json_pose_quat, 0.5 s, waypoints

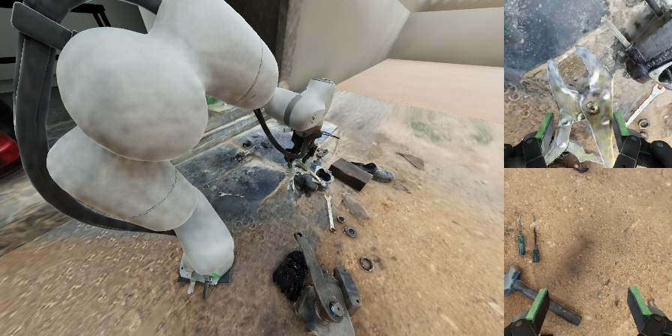R 302 -493 403, 46 0 -89, 1 -100 0, 90. L 358 573 273, -2 2 -100, 95 32 -1, 72. Camera 151 81 714, 0 73 -69, 100 0 0
{"right": {"position": [0.302, -0.493, 0.403], "rotation": [0.000, -0.971, -0.008, -0.238], "gripper": 0.090}, "left": {"position": [0.358, 0.573, 0.273], "rotation": [0.013, -0.584, -0.811, -0.004], "gripper": 0.072}}

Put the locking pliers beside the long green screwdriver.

{"right": {"rotation": [0.000, -0.971, -0.008, -0.237], "gripper": 0.091}, "left": {"position": [0.410, 0.491, 0.289], "rotation": [0.001, -0.649, -0.761, 0.000], "gripper": 0.032}}
